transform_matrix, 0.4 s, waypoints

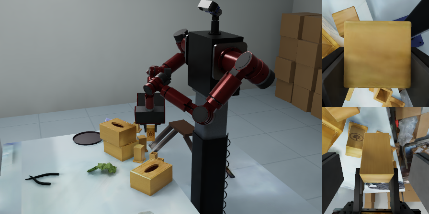R 392 67 183, 20 55 -81, -94 35 0, 61. L 414 129 162, -15 -39 -91, -94 34 1, 43. Camera 940 1743 901, -32 -88 -34, -94 34 0
right matrix: -0.281 -0.938 0.202 0.392 -0.757 0.347 0.554 0.067 -0.590 0.003 -0.807 0.183; gripper: 0.061
left matrix: -0.303 -0.941 -0.148 0.414 -0.855 0.337 -0.394 0.129 0.421 0.007 -0.907 0.162; gripper: 0.043

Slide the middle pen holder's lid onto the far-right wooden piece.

right matrix: -0.282 -0.938 0.201 0.402 -0.757 0.346 0.554 0.099 -0.590 0.005 -0.808 0.143; gripper: 0.060
left matrix: -0.305 -0.941 -0.147 0.414 -0.854 0.338 -0.394 0.129 0.421 0.006 -0.907 0.162; gripper: 0.035
